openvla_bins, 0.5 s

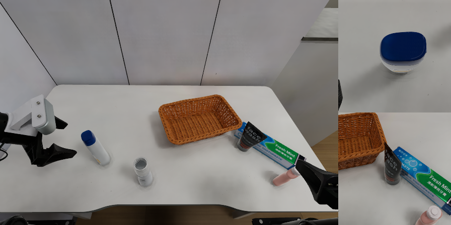R 308 103 290, -4 -28 96, 100 -1 4, 100. L -281 71 413, 42 32 85, 57 63 -52, 100. Camera 552, 1 -65 -76

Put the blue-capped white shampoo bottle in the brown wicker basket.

128 128 128 128 128 128 255 135 132 140 129 128 130 230
